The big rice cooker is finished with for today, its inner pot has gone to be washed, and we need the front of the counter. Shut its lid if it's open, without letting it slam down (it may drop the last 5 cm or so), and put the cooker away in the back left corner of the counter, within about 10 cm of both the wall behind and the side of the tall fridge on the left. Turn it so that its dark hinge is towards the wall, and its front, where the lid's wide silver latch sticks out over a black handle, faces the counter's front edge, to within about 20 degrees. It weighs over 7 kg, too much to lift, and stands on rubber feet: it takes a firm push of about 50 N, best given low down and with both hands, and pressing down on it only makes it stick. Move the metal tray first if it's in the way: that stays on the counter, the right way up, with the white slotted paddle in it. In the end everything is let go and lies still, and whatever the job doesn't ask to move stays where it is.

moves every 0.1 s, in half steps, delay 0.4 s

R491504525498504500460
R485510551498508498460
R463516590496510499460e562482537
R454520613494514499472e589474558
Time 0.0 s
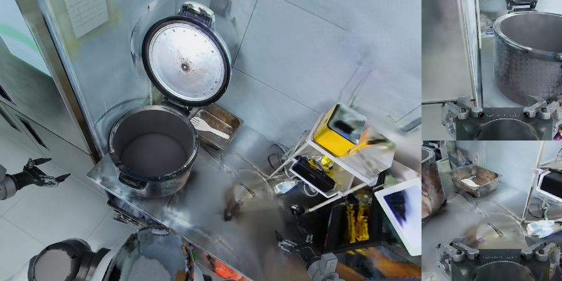C556 R627730302487556582598497518098e598696163 L402734349548556567583497444102e376700209

R443528620491512498484
R445526621494514499493
R444524623494514499500e613460628
R445526621491512498500e610436653
R447528619491512498500
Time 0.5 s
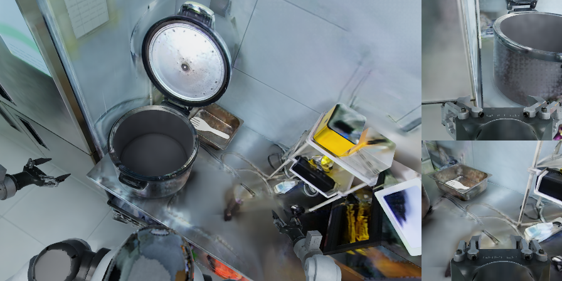C556 R621735327500559581600497502047e614692179 L402734349548556567583497444102e376700209

R455528619491516498500
R457528620491516496500
R456526623493516495500
R458528624493516495500
R460528624491516496500
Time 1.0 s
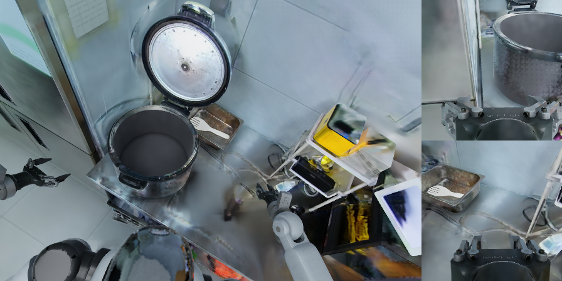C556 R611740355512563576599497487046e633682213 L402734349548556567583497444102e376700209

R463524625493518497500
R463522627495518497500
R465524625493518497500
R465522627493520497500
R467520628495520497500
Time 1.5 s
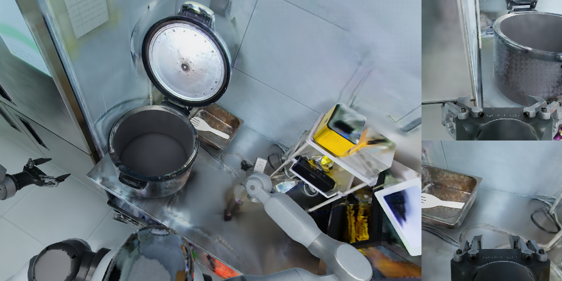C556 R600747386525568569596493472046e633671262 L402734349548556567583497444102e376700209

R467524628496520499500
R482544619496518499500
R495562612496516499500
R512572579496512499500
R520568553500508498500
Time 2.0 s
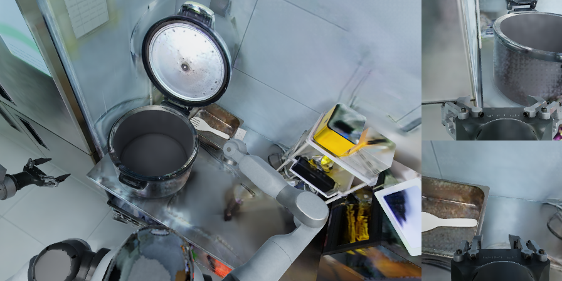C556 R590754420537572559589490456046e610674299 L402734349548556567583497444102e376700209

R525552529
R520538516
R510516508e487500507
R505504503e493492504
hold
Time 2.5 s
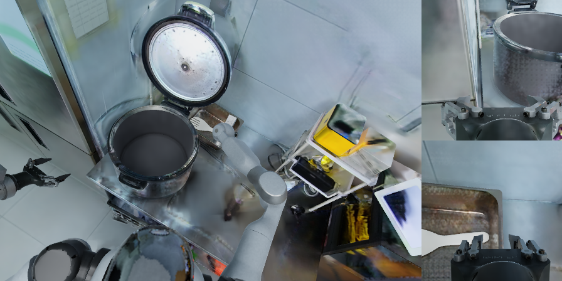C556 R591769435541572555586488450046e593683313 L402734349548556567583497444102e376700209

hold
hold
hold
R507512505
R516526509
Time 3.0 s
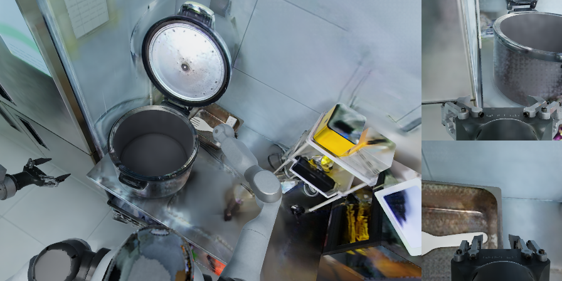C556 R592771436542572555586488450046e590685315 L402734349548556567583497444102e376700209

R527544512498504500500
R532552515
R526546517
R526542515
R518530514
R514524509
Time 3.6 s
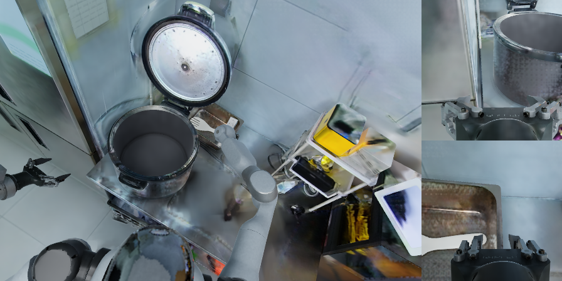C556 R596778439541573554586489450046e587689316 L402734349548556567583497444102e376700209

R509512504500502498462
R506504499500502498462
R502500500500500500473
R502502500500500500491
R502502498500500500491
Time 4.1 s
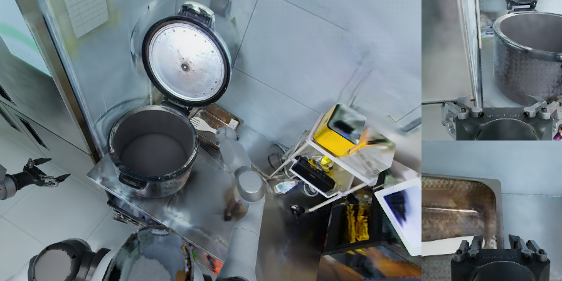C556 R599785442542573554585489449036e580695317 L402734349548556567583497444102e376700209

R502502498500500500491
hold
hold
hold
hold
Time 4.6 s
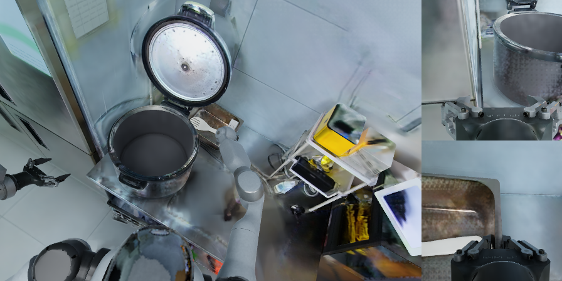C556 R599785442542573554585489449018e580696317 L402734349548556567583497444102e376700209

R509498496
R515496493
R531494485500500498490
R544492478
R561492472
R569494468
R572496465
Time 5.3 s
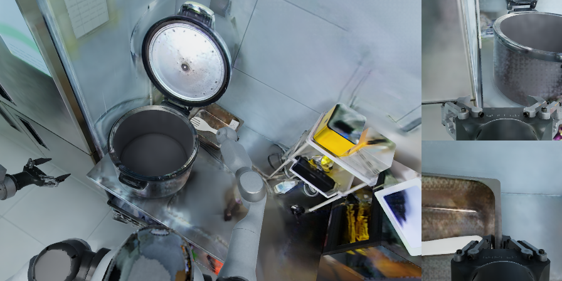C556 R600784441541573554586489449017e584694316 L402734349548556567583497444102e376700209

R572498463e552468474
R572498463500498498490e548466475
R576496462
R577496460
R575498460
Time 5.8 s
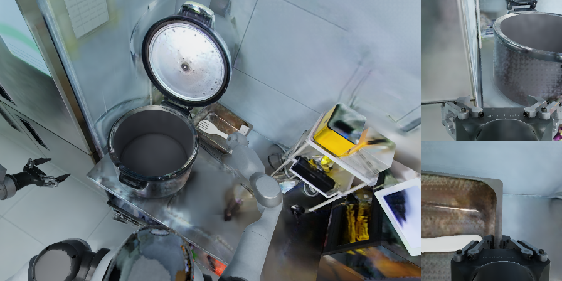C556 R616784433542573554585489449016e597690310 L402734349548556567583497444102e376700209

R574498463
R572498463
R568496466e529474475
R566496467500498498490e524474478
R555498473
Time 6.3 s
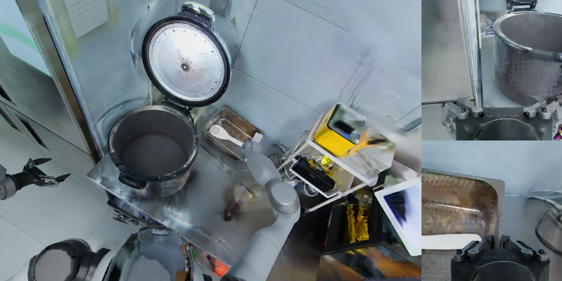C556 R633784424542573555586488450016e608685303 L402734349548556567583497444102e376700209

R548502477
R533504484
R526504488
R517502492
R511502493e498492502
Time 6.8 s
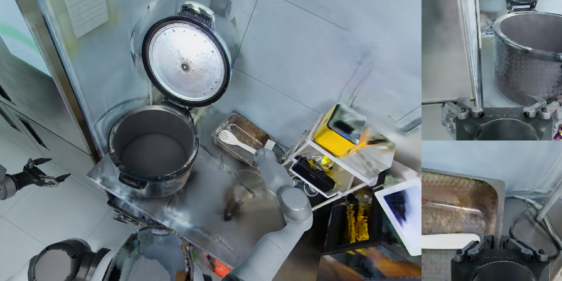C556 R647784416541572555586488451016e614681297 L402734349548556567583497444102e376700209

R509502496e497492503
R505500497
R503502497
R503502497
hold
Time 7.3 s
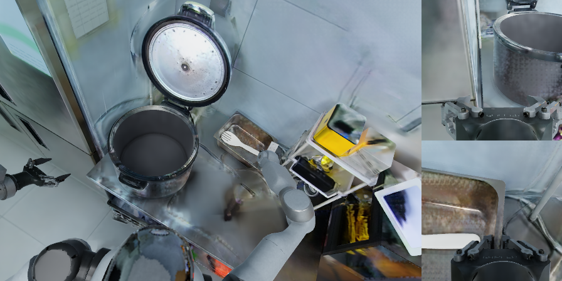C556 R650784415542572555586488451016e615681296 L402734349548556567583497444102e376700209

hold
R502500500500500500528
R502500500500500500528
R500500500500500502522
R497496505502500502507
R495496505
R495498505
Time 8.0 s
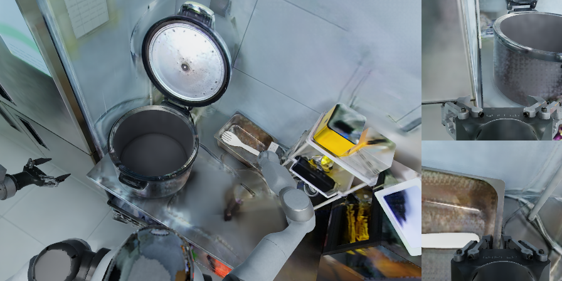C556 R651785414542572554586487451037e615680296 L402734349548556567583497444102e376700209

R497500503
R496500501
hold
hold
hold
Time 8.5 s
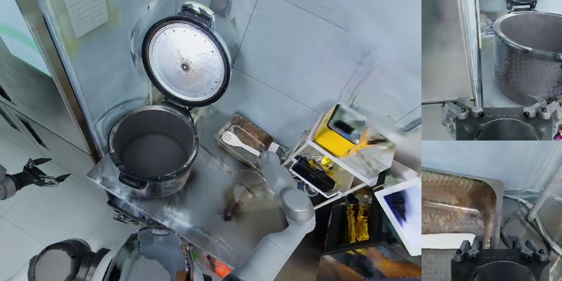C556 R650784415542572555586488451043e616679295 L402734349548556567583497444102e376700209

hold
R493478495
R485456489
R472422486500498500500
R461404482502494500500
R434392497508482500500
R412394510513470501500
R399396515515466501508
R401398514516466500508
R399400517516464500526
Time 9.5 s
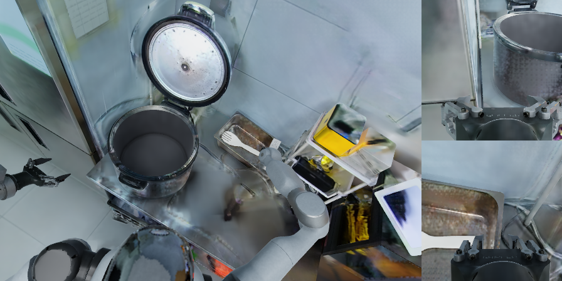C556 R642765412539571559588488455043e620668288 L402734349548556567583497444102e376700209

R401400516516466500522
R405394517517466502537e514482464
R405390517517464504527e513486466
R416386517518464506517
R416384519516462507505
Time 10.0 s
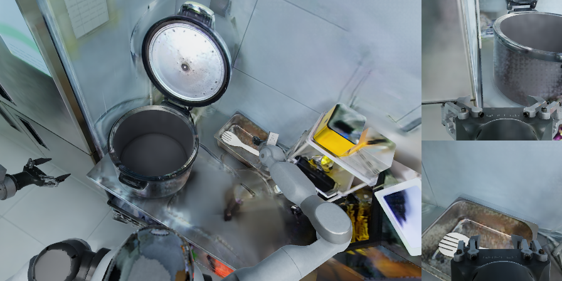C556 R617739417517561578598493483067e625657278 L402734349548556567583497444102e376700209

R426380519516462509500
R435376521519464510500
R443376519517464513500
R445376521517462513500
R450374524517462513500e486500528
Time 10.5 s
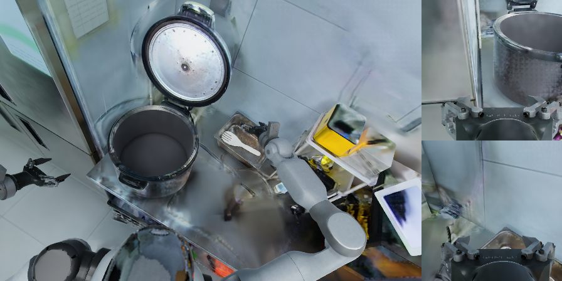C556 R591710422484548586598500519093e626653272 L402734349548556567583497444102e376700209

R450374524516464515500e479504542
R452376523516464517500
R450380524516464515500
R465402524513472511500
R472418521512478508500
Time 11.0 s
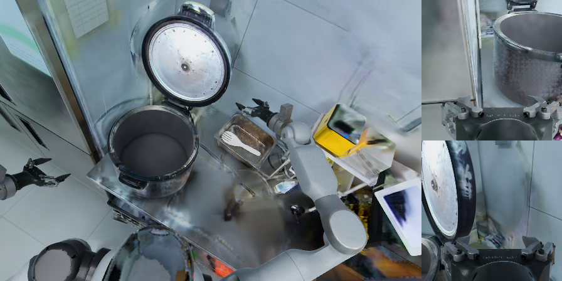C556 R574678425447531579584507553093e623650277 L402734349548556567583497444102e376700209

R483444516508484506500
R489462515505490505500
R498484511
R503496505
hold
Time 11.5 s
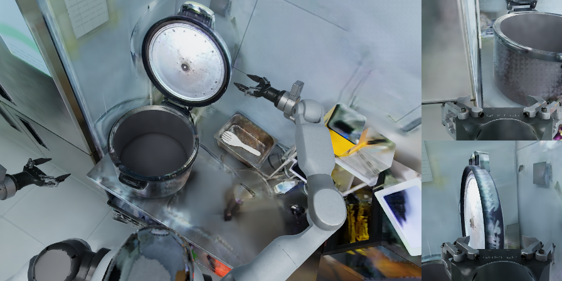C556 R562654428425517564566508575093e614650290 L402734349548556567583497444102e376700209

hold
hold
hold
hold
R484504510
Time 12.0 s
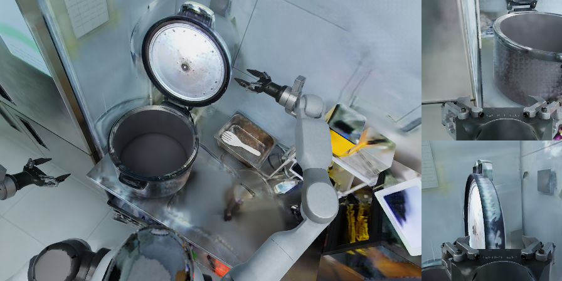C556 R562652429424515563564508576093e610651294 L402734349548556567583497444102e376700209

R472506521
R454510533
R448512541
R451512538
R458510532
R473506525500502498493
R480504519500502498493
R492502510502502500460
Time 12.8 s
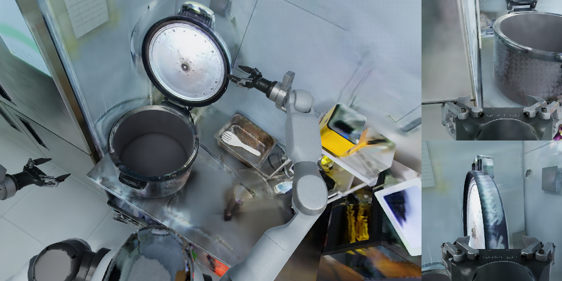C556 R551655437423516562564508576093e604652300 L402734349548556567583497444102e376700209

R499502504500500500460
R502502502500500500463
R502500502500500500481
R500500500500500500492
R498500498500500500494
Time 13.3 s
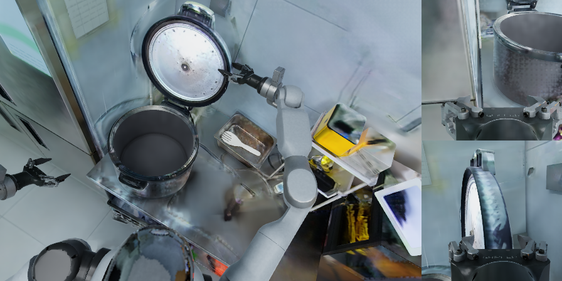C556 R546656441424516563565508576054e600653304 L402734349548556567583497444102e376700209

R498500498500500500494
R498500498500500500494
R500500498500500500504
hold
hold
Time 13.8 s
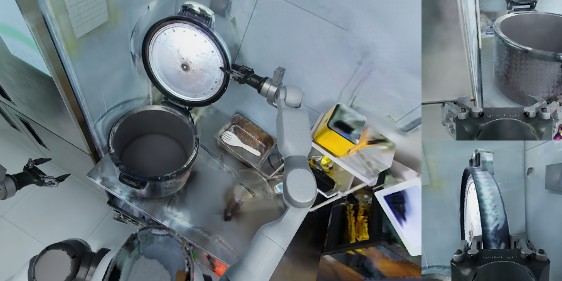C556 R547656441424516563565508576047e600653304 L402734349548556567583497444102e376700209

hold
R493498487504498499490
R488496476509498496490
R482494455515498495490
R474492440519498494490
R466494424524496490490
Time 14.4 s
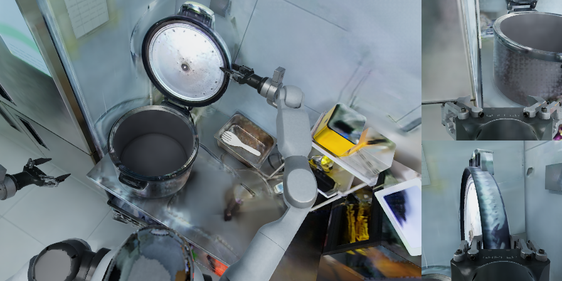C556 R546656440424515564565506576047e602652301 L402734349548556567583497444102e376700209

R465498416526496488490
R462504412528498489490
R461508410528498489490
R459514411526496488490
R462518414526496488490
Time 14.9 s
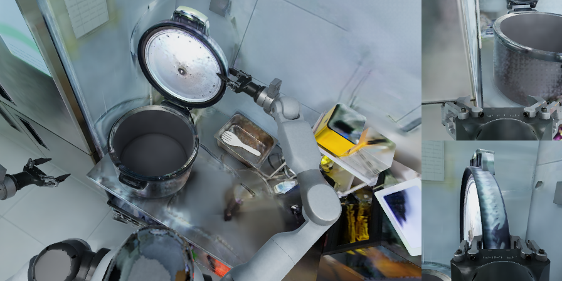C556 R541654427425508566565486575047e614650289 L402734349548556567583497444102e376700209

R462524414526498490490e537520447
R460528415526498490490e534524451
R461534419526496490490
R462538421526496490490
R464544422526498490490
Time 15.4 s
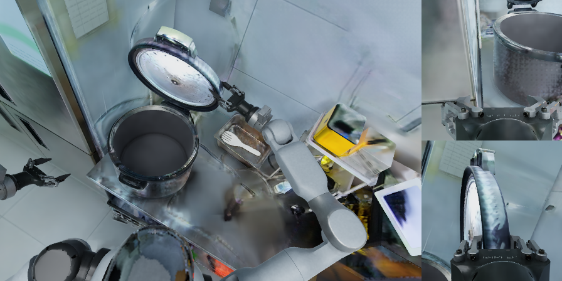C556 R533657406426499567562459567047e625650273 L402734349548556567583497444102e376700209

R464548424526498490490
R465552426526496490490
R466556430526496490490
R467560434526498490490
R467564438526498490490
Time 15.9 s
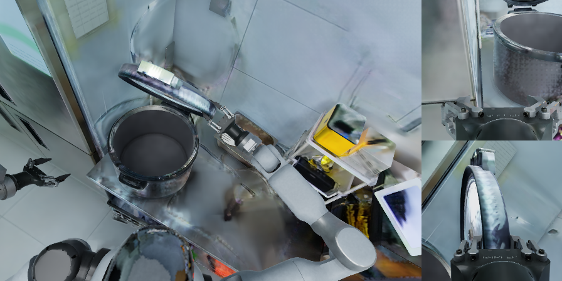C556 R526667386425488565555434551047e631657263 L402734349548556567583497444102e376700209

R470568441524498490490
R471570445524498490490
R472574449524498490490e505548511
R473576451524496490490e502550516
R476578456524496490490
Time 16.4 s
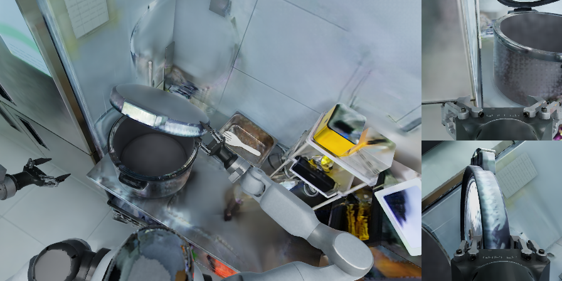C556 R520680372424480561548418533047e634664261 L402734349548556567583497444102e376700209

R479576462524498490490
R481572469523498493490
R482566473521496493490
R485554479519498494490
R488546482515498495490
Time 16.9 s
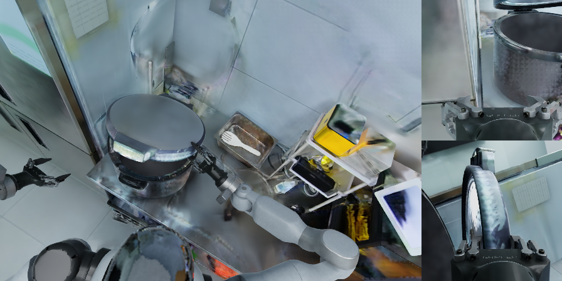C556 R516699362421474555537408510048e634674265 L402734349548556567583497444102e376700209

R489532486512496497490e484498536
R489524488510496498490e482490539
R490514490506496499490
R490508492504496499490
R490498492
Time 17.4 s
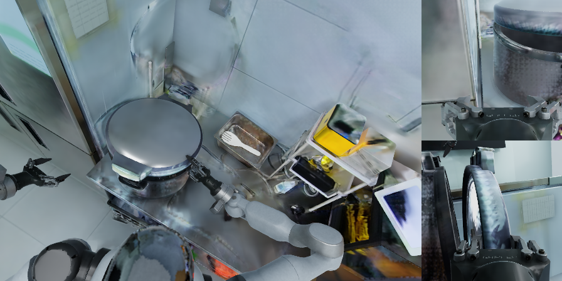C556 R514714357419470551531405495049e632681271 L402734349548556567583497444102e376700209

R492494494e493490514
R492494494e492490512
R490496492
R490494494
R492494494
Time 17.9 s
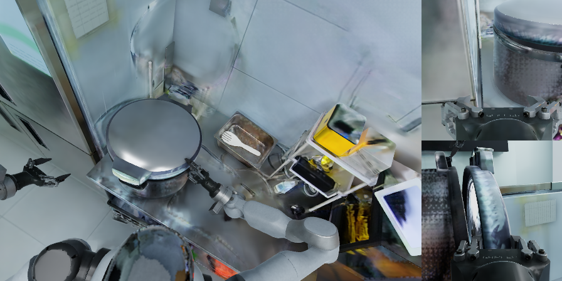C556 R514716357418470549530405492049e630680275 L402734349548556567583497444102e376700209

R492494492
R490494494
R494496491500498502514
R496496491500498502507
R503502485500498502508
R510512481e498488502
R519518477e500486500
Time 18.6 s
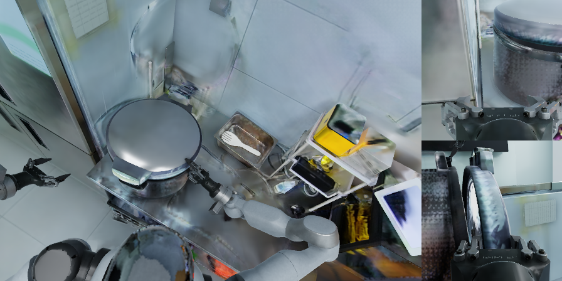C556 R514716357418470549530405491053e629679276 L402734349548556567583497444102e376700209

R524524478
R527524482
R529524483
R528514486
R531512485e503490493
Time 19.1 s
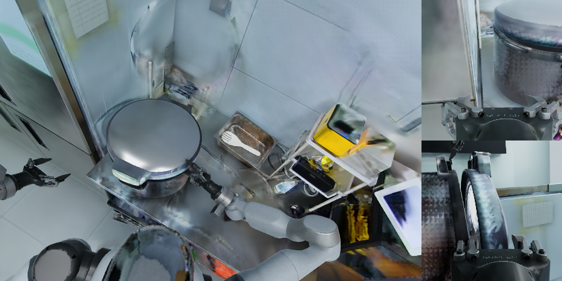C556 R516717353418469548531405491058e630678276 L402734349548556567583497444102e376700209

R533510484e504488491
R531504485
R528506488
R524506490
R515502495
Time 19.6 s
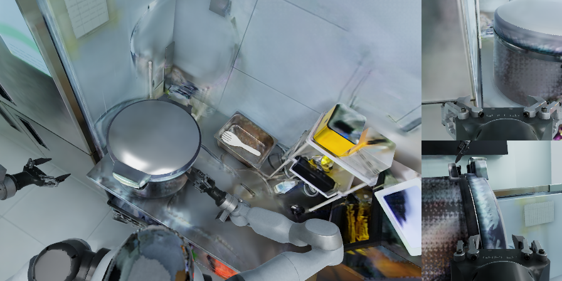C556 R523722349418470548531405492059e631677273 L402734349548556567583497444102e376700209

R508498498
R504496499
R504496499
R502496500
hold
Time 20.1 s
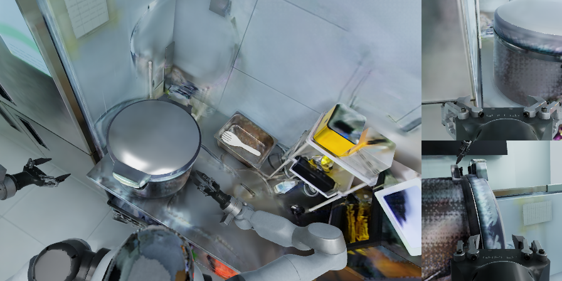C556 R527724347418470548531405492059e632677270 L402734349548556567583497444102e376700209

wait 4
R494512493491496498492 L507512503500496498460
R487522487482494494492 L515522503501490496460
R476534477471492490494 L530538504500484490460e517492476
R466542469463490490500 L538550506499480488478e519484473
R463546465461488490500 L541560501497478488490
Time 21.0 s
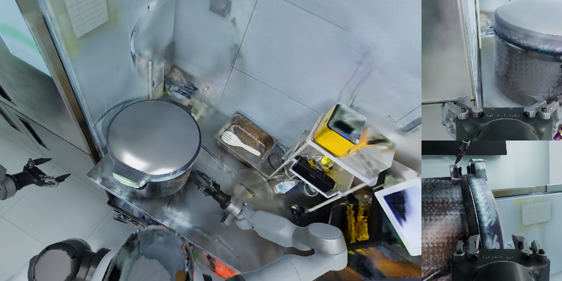C556 R526725346417473548530405497055e632675269 L402735350546556569584497446082e378701208

R463546463461486490500 L546556502499478488500
R461546464459486489500 L546552506501480487500e513500485
R461546464459488489500 L546552506501480485500e502486491
R461544462460486488500 L543560501497480486500
R461548462460486488500 L544556504499478486500
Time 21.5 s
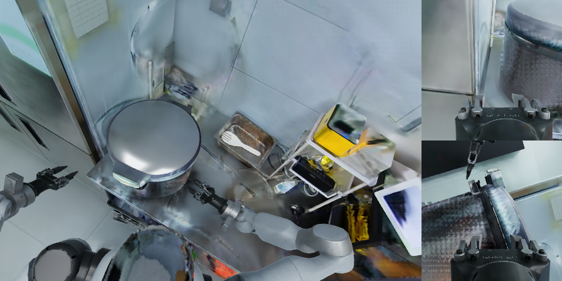C556 R520736340411494546520406528051e632670269 L408747351537553577592489463051e382702203

R461548464460486488500e477478536 L545552508501478487500e511526502
R463548461460486488500e474482539 L544552506499478488500e506526507
R463544463460486488500 L546554504499480486500
R461546462460484488500 L544552506501478485500
R459556472460494488500 L540556505500476490500
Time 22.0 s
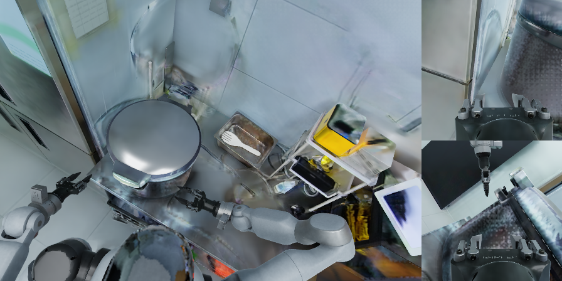C556 R511750331408520533506423563051e626662277 L417761354525548584596479483051e387708201

R459564481460504488500e468522550 L542554505500478490500
R454570486463516492500e482548539 L542554503501478496500
R451566501468528495500 L539554501502476502500
R446566498470528496500 L543550499503476505500
R444564496470528496500 L538546496502478508500
